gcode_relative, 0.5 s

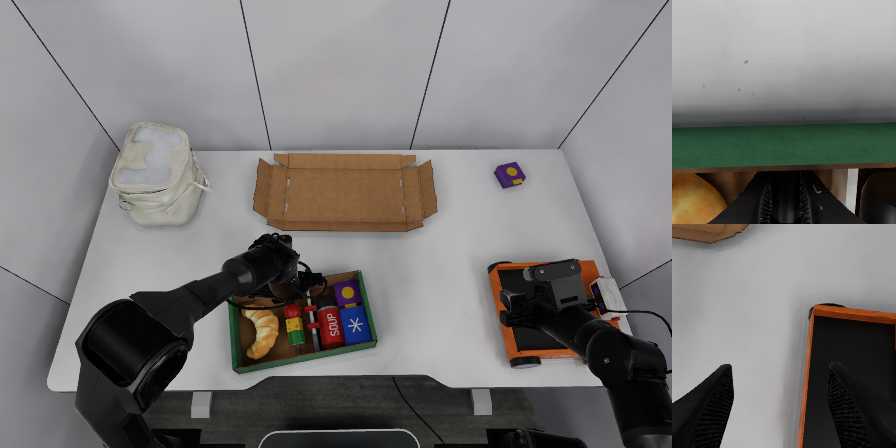R 240 -302 193, 64 11 -76, 16 -99 0, 52. L 293 110 44, 6 -2 -100, 18 -98 3, 15. Camera 10 19 856, 49 -1 -87, -1 -100 0

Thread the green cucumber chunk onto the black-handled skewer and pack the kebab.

T1 G91 G1 X-1.4 Y0.5 Z-0.5 A0.0 B0.0 C0.0 S51.9
T2 G91 G1 X0.4 Y0.0 Z-8.7 A0.0 B0.0 C0.0 S0.0
